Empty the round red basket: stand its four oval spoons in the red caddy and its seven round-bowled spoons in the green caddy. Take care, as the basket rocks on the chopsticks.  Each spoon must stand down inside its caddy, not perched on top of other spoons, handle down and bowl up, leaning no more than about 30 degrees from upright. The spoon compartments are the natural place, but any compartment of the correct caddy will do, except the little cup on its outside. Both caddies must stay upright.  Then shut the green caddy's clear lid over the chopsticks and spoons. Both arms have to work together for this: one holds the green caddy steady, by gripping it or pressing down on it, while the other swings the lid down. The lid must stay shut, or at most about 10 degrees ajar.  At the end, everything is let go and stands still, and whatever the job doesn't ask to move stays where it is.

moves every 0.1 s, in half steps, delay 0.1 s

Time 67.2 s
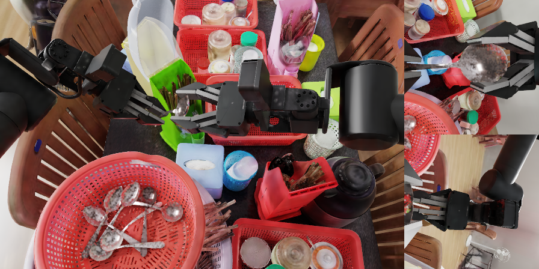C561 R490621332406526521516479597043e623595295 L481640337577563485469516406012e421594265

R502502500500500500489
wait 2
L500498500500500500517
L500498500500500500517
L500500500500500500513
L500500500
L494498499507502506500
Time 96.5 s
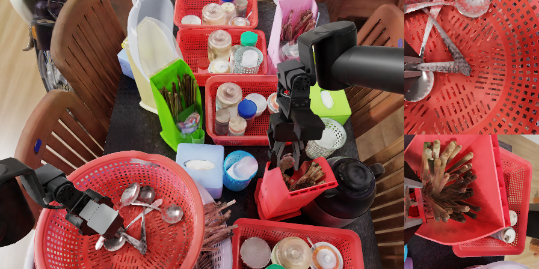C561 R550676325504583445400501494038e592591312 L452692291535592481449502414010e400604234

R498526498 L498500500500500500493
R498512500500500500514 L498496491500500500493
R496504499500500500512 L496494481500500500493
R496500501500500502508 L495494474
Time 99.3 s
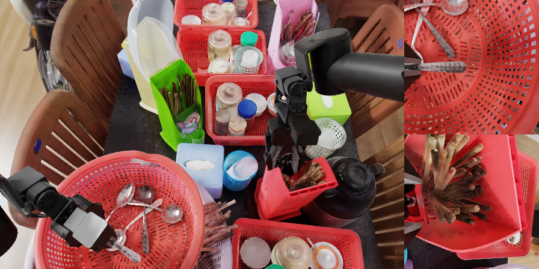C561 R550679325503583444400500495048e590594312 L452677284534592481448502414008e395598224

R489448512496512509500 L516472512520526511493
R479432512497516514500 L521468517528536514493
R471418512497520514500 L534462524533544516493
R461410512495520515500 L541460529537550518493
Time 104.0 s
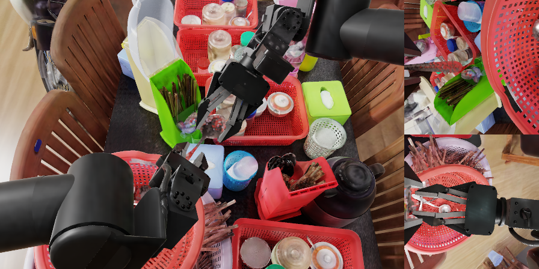C561 R504625322447563443415461536038e600576310 L496639318514564575419464546027e411587257

R561438550492486507490 L418502472470498506500
R585466553492480500490 L396512477466494507500
R599490544493472494490 L390524480462492504500
R581512530501478486490 L390542480459490501513
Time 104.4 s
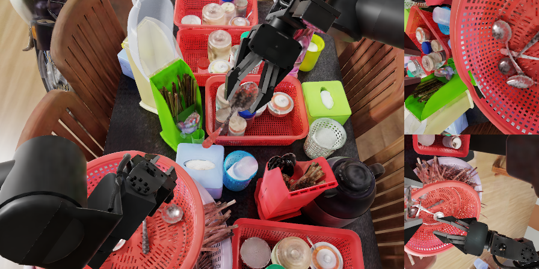C561 R520615330456560433411462525038e599577311 L480642311511581558420473554027e405581249

R558522515509484479490 L392552478457488501513
R562534499517480469490 L400564478457488499508
R574548498523478460490 L408572482458486497500
R577562486528478457490 L418586482458484495500e505534507
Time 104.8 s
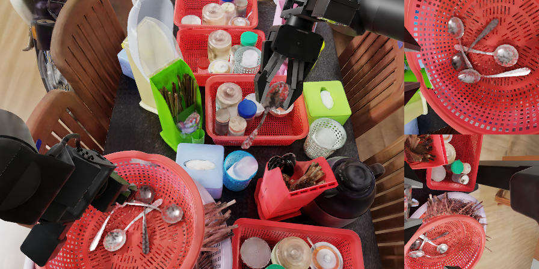C561 R534621332477571433403477509038e596574311 L460653306509595531417491554039e402581244

R575574477530480457490 L426594482459482493500
R559578474516488475490 L450592485465484492500
R545580473504496491490 L465586490472488496500
R529568480 L484566490482492496500
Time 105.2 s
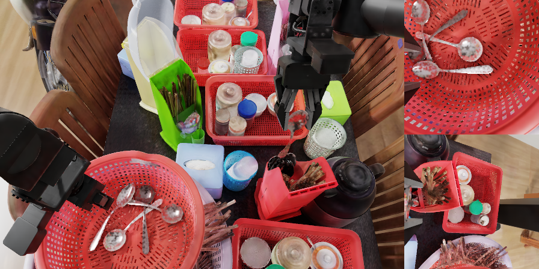C561 R547636328503583445400500496038e598568310 L447671303512599506411508545039e404587246

R513548488 L493548492490496498500
R505524497e491502502 L498524498e505498507
R502508498e491494502 L500508498e503490505
hold
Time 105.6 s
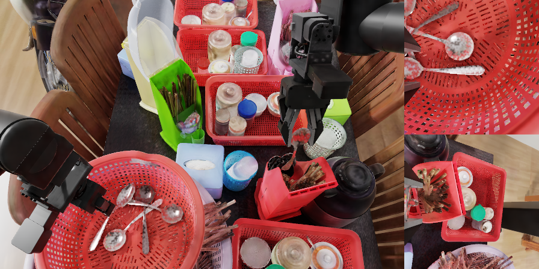C561 R550644326504583444400501495038e599571310 L445679302514599500410512543039e406590249

hold
hold
hold
R500510502 L502524500498500500487
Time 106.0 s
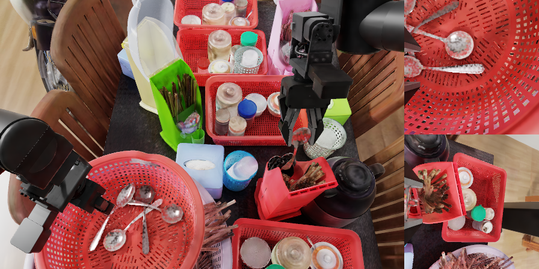C561 R550644326504583444400501496038e599570310 L445679302513599500410512543039e406590250

R500520502 L504548501494502501487
R500538500 L505562497492502500483
R500548498 L504562499492502500489
R501560496 L503550497494502501493
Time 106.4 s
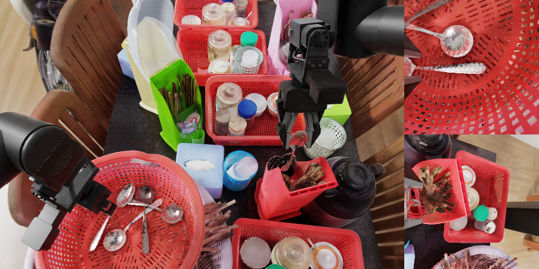C561 R550649326503583444400501496038e597573311 L446688303514599497411514543022e409593252

R500568498 L505540497
R501572496 L501528496
R501574496 L501520496
R501572496 L500512498e501496504
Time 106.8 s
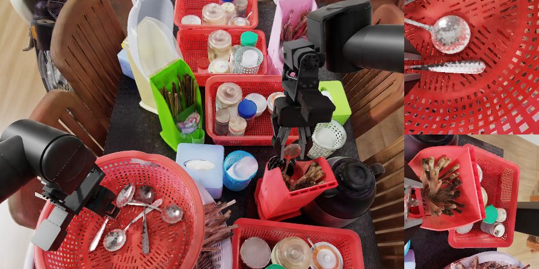C561 R550661326503583444400501496038e595580312 L447694303513599495411514544018e411597254

R501570496 L500508498e501492504
R500558498 L496502499500500502482
R500548498 L498500500500500500482
R500534498 L500498500500500500491
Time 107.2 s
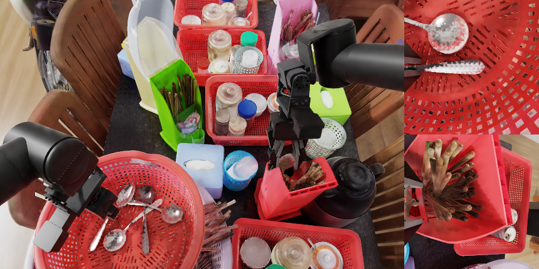C561 R550675325504583444400501495038e590589313 L447696302513599494411515544009e411596255

R500526498 L498498502500500500493
R500514500502500500514 L498488500500500500493
R500504500502498498512 L498478500500500500493
R498498500500500500508e507508497 L502458500
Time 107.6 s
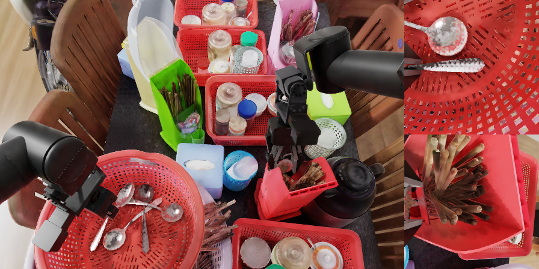C561 R550680325504583445400501495044e589593313 L447695302513599494411515544007e411595255

Re507510497 L502444500
R498488502 L507432497
R495474505 L510428494
R482448508500502500500 L519420496510500500493
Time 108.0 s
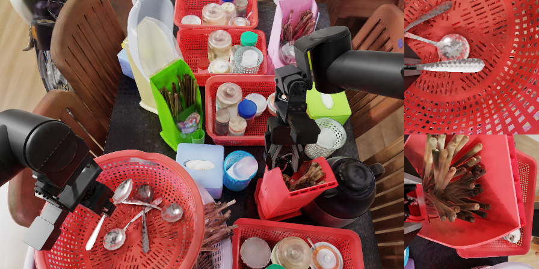C561 R549678325504583444400501495048e590592313 L448683301514599494411515544007e409590253

R472430508500504502500 L525414499520500500493e472450467
R459416509498508510500 L543418511540502496493e459462444
R455410509497514514500 L553426520556504498493
R453410508497518514511e535468491 L566432517561506495493
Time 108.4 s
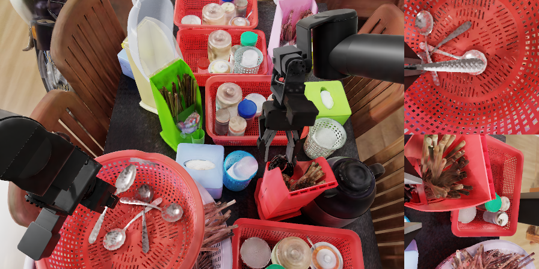C561 R542664327497582443400497500048e592585313 L455667303513598515411505546007e403583246

R450410505497518516511e533474491 L574436518562506495493
R444410504494518519507 L578442517561504495493
R446410505496518520500 L582446516561506495493
R446412505496520520500 L584450516561506495493
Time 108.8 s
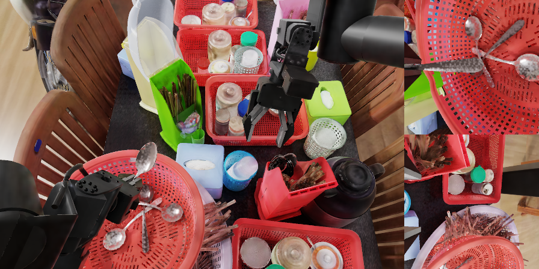C561 R531646328479578441402485515058e597578311 L469653310516580558412484546007e398586235

R444412502494522519500 L585456514559506494493
R443416500493522521500 L587462515554506495493
R441418499495522521500e529490488 L589466515552506495493
R446432496496520520500e527498490 L580470518546506496493e535568538
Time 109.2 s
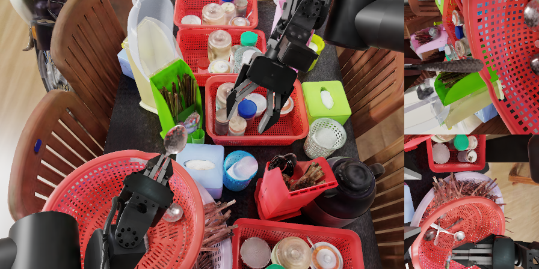C561 R519629328459571443409473532058e601573309 L485642316519545587413466536007e400594238

R448444493496518520500 L570478515538506496493e537562537
R467472491495512513500 L550482517523502497493
R480488489498506508500 L536490514511500498493
R491496494 L517494508
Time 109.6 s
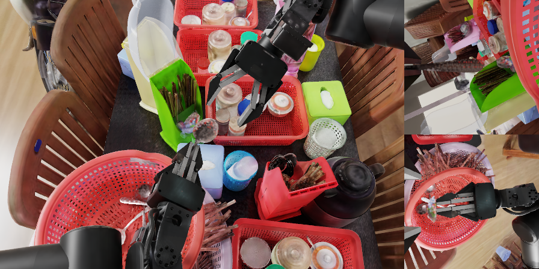C561 R510621327445564447417464543058e604572308 L497636319522522595413460529007e406604245

R499498496 L506500501
hold
hold
hold
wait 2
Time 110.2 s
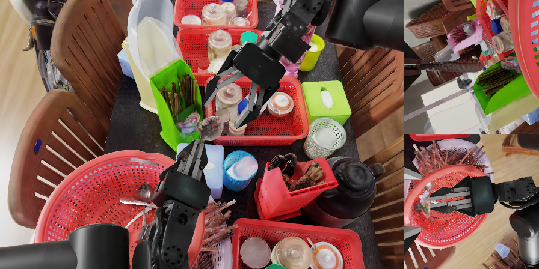C561 R509620326444564447418463543058e605572308 L499636320522521595413460529007e407605247

hold
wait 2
R490510490500498498500
R478522481503494497500
R473526476503492495500
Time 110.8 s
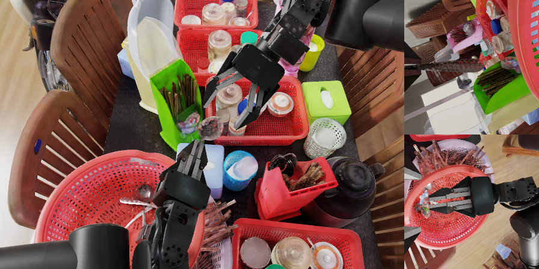C561 R508621326445565447417464542058e604572308 L499636320522521595413460529007e407605247

R475524476503492495500
R482518482502496498488
R487514487500498500488
R493510494500500500472
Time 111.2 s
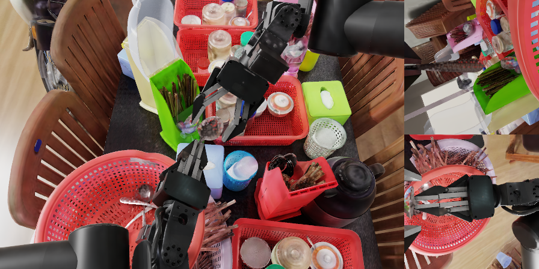C561 R504625321449567447414465538052e601572309 L499636320522521595413460529007e407605247

R497506497500500500478
R498502498500500500486
R498500500500500500489
R498500500500500500489
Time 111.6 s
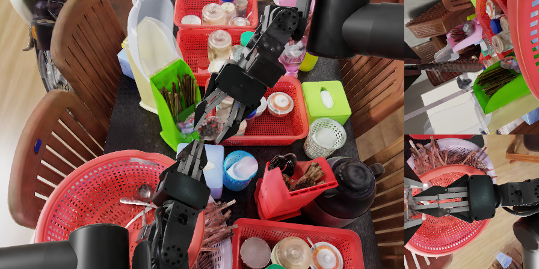C561 R503626321449567447414465538038e600572310 L499636320522521595413460529007e407605247

R498500500500500500489
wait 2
L500498500500502500521
L500498500500502500521
L498498500500500500517
L498498500500500500505
R518492504500498498490 L486506489
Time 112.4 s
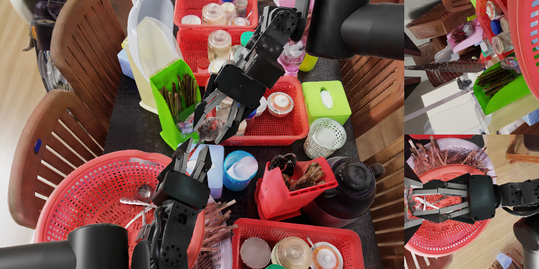C561 R503627321449567447414465538038e600572310 L499636320522521595413460529026e407605246

R533486509501494496490 L475512476
R563494514503486488490 L464528476484490488500
R591508516506478481490 L455538482470478477500
R607520517507476477490 L458534487464472468500
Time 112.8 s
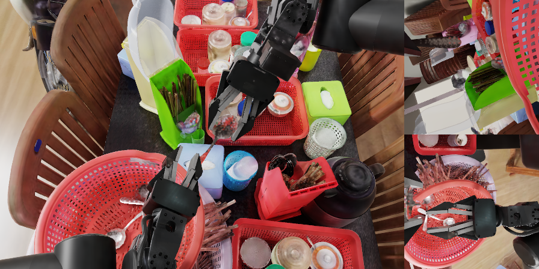C561 R512626322458571443409470530038e602572309 L493639316519527594410467527027e404605241

R617530517508474475490e520520494 L457536489463468465500
R617540517508472473490e517524496 L459534493463466465512
R612546514508472473490 L459536493462464467512
R592552510508476475490 L460534495464460468509
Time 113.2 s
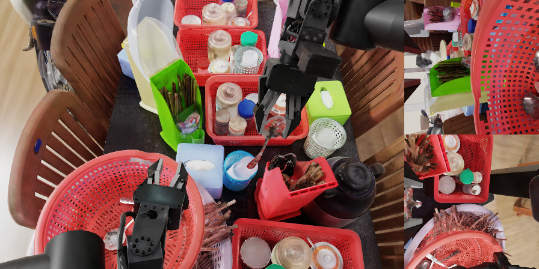C561 R536632325485580442401488508038e605575308 L485647314507549587401497510034e402607236

R576554508505480477490 L462536496466458470500
R546546504501488484490 L464536496466458470500
R522536503502494492490 L468536497466458470500
R510520502e485486505 L468536497465458472500
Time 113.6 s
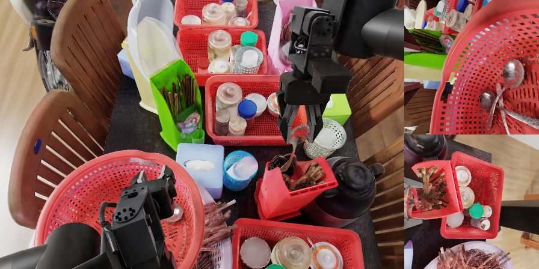C561 R549642326504583444400501496038e604577309 L477654313496570571405518476039e403609235

R504506501e483476504 L470536497465456472500
R505498503 L470536497465454474500e514528501
R503498503 L472536498464454476500e516528503
L474538496464454476500
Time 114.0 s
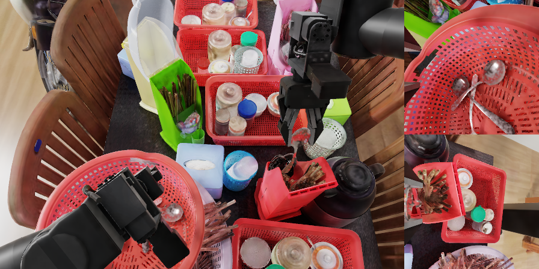C561 R550644326505583444400502495038e602574309 L470662311492588547423524441039e404613236

Re485480503 L474538498466454476500
Re483476504 L474540498464454478500
R505500503 L474542498462454479500
L480540500467458483500
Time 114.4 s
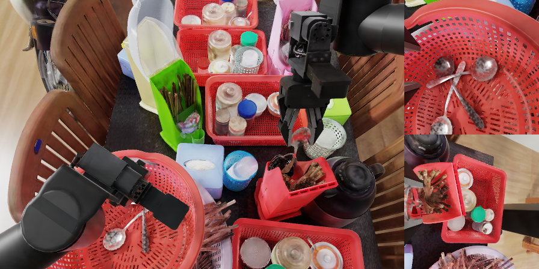C561 R550644326505583444400502495038e600572310 L464670310496598519451515414039e407617238

L484538500472464486500
Re483480502 L490538500484480490500e504496511
Re481478504 L492536500493490496500e499490506
L492520498
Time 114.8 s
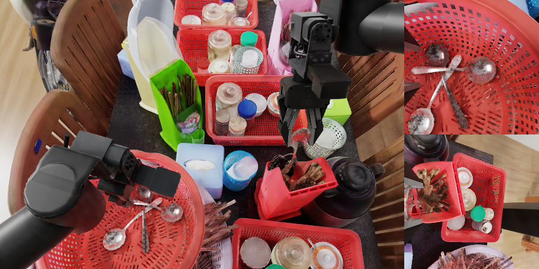C561 R550644326504583444400502495038e600571310 L462677310503600503471504404039e410619240

L496508499
hold
hold
hold
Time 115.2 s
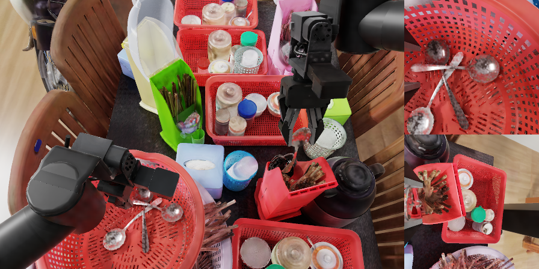C561 R550644326505583444400503495038e599570310 L461679310502600502472502404039e410618240

hold
hold
hold
R498510500502502500490 L502526500500500498494
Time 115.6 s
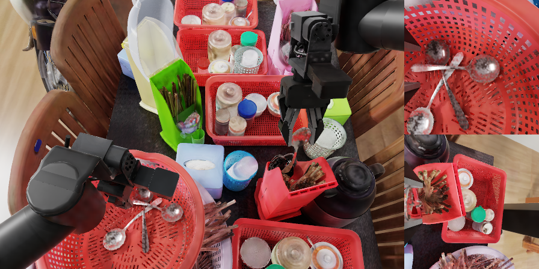C561 R550644326505583444400502495038e598569310 L460679310502600502472502404039e410618240

R498518502506506501490 L502552500500500498494
R502536498506506501490 L503566495498500498488
R503546497 L503564495500498498491
R501560494 L503550497500498500494
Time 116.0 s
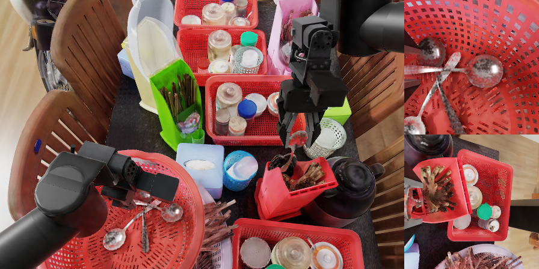C561 R550649326502585447400501498038e599571310 L460688311504600503473504404030e411621240

R501568496 L505540495
R501572494 L504526499
R501574494 L503520497
R499572496 L502512498
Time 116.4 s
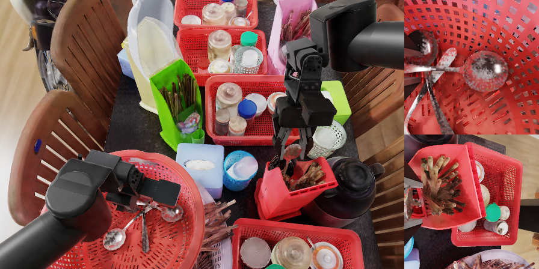C561 R550661326502585447400501498038e597577311 L461695310504600503474504404027e413623239

R499570496 L503508497
R501558496e494546501 L502504498498502500473
R501548496e498540498 L502502498498502500473
R501534496 L502500498500500500485
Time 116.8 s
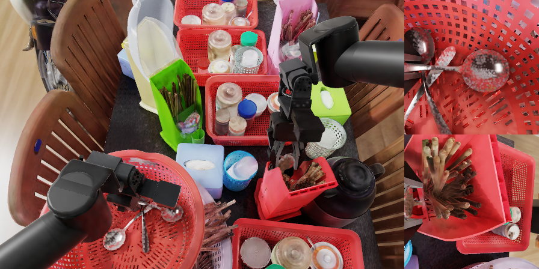C561 R550675325502585447400501498038e593587312 L461697310504600503473503404014e413624239

R501526496 L502498498500500500488
R498512500500500500514 L502492498500500500488
R498504500500500498511 L500484500500500500488
R500500500500500500508 L500472500
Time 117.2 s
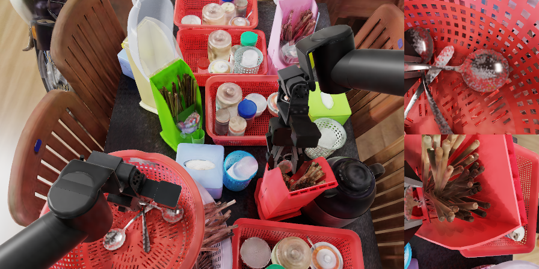C561 R550679325502585447400502498044e592590312 L461696310504600502473503404012e413623239

L496464501
L494460499
L493460496
L491462494
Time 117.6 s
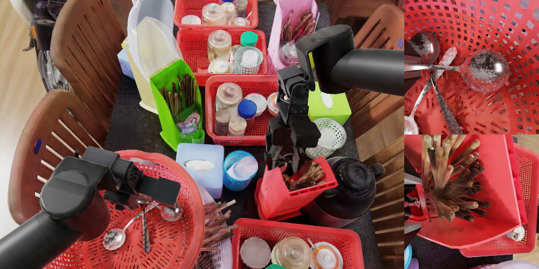C561 R550679325502585447400501498048e592590312 L461690309504600502473503404012e411622239

L492464492
L491474494
L493480496
L495490497
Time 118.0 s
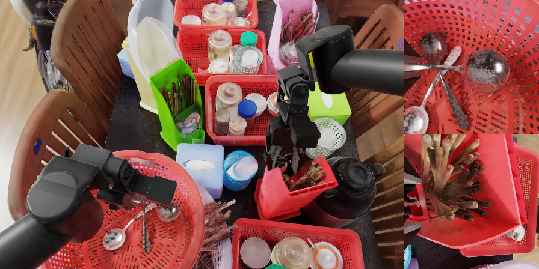C561 R550679325502585447400501498048e592590312 L460684308504600502473503404012e409619238

L498494502
hold
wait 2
R499482506499504504500 L500478502500500498490
R498462510498510508500 L502458502501500496490
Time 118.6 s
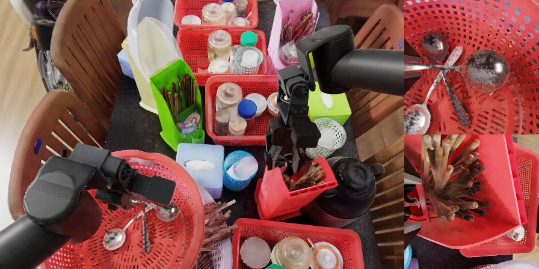C561 R550679325501585447400501499048e593590312 L459682307504600502473503404012e408618237

R490432516496520518500 L509428514506500483490
R485414521492528525500 L518408522509500469490
R479404522489538530500 L525404536513496458490
R471402518486544534500 L533410544515494448490
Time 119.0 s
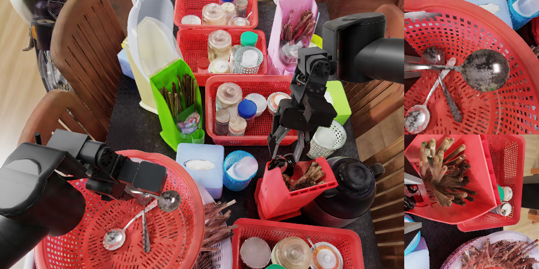C561 R547665328480581444402487516048e602586309 L463668310521598505474511404012e406616235

R468408515486548534516e580488460 L541432548514490444490
R463414512486550534516e582494452 L540450552515486442490
R456418507484552533511 L550470552513484441490
R454422502485552532500 L554482555513482441490
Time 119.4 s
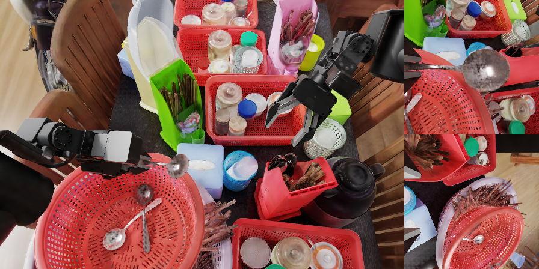C561 R540646332442565451420469552062e617583301 L473653320558580519490530405012e406619232

R449424501488554528500 L563492559512480443490
R445426500487554524500 L568496562510478445490
R437430497490552518500 L572492557508480455490
R433436496491552514500 L568490554505484466490
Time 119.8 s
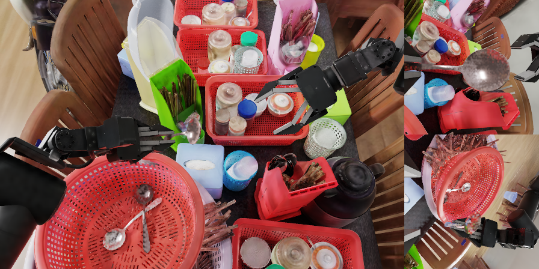C561 R529632334416548476456463582064e630580291 L486650333580549536518538409012e414629233

R430448493494542509500 L551488538503490478490
R430464491499534504500 L535490526501494488490
R444484492500520500500e494500507 L513494513
R459500491500506498500e488504516 L505498503
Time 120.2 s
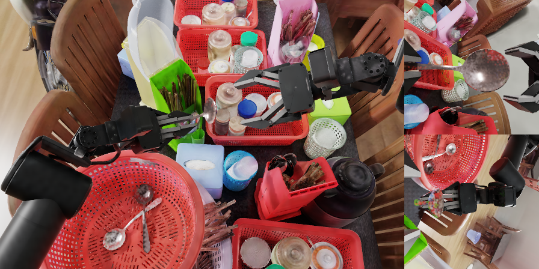C561 R516623334410543502485465592064e634579285 L495648340583537542529536411012e421635236

R479504495
R491502494
hold
hold
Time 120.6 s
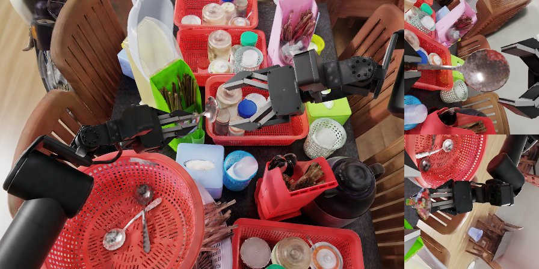C561 R512623334410544503486464592064e632579288 L496648340583536542529536411012e422635236

hold
R482512500500498500500
R463520500500496502500
R459522499
R465524501500496500500
R475516501500496500487
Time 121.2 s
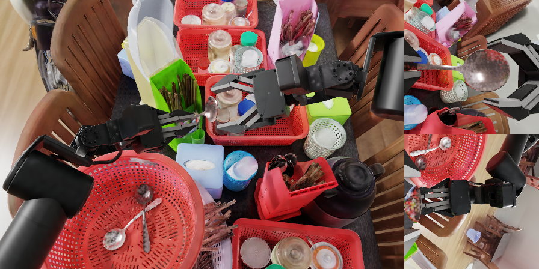C561 R506626334410543501484464592064e628579292 L496648341583536542529536412012e422635236

R483512502500498500487
R491506502500500500472
R496504499500500500479
R500502500500500500487
